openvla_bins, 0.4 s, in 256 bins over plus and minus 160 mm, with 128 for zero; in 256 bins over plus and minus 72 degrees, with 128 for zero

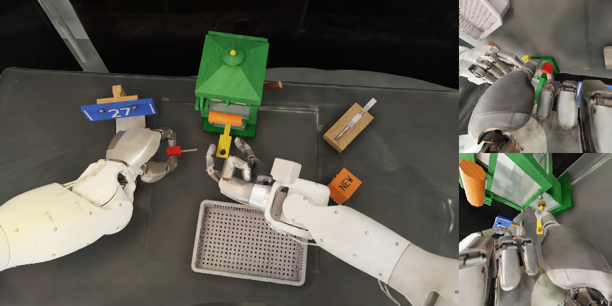R -6 -17 896, -30 -89 35, 95 -25 18, 43, tips -52 -68 200, -49 -121 200, -25 -77 96, -5 -80 91, 13 -87 82. L -121 -3 900, 43 8 90, -21 -96 19, 14, tips -42 83 193, -42 106 193, -25 77 98, -4 79 93, 14 85 83. Camera 950, 0 -30 -95

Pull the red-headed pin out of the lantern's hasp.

128 128 128 128 128 128 121 128 128 128 128 128 128 128 128 128 128 128 128 128 128 128 128 134 146 127 129 128 0 128 128 128 128 128 128 128 128 128 128 128 128 128 128 128
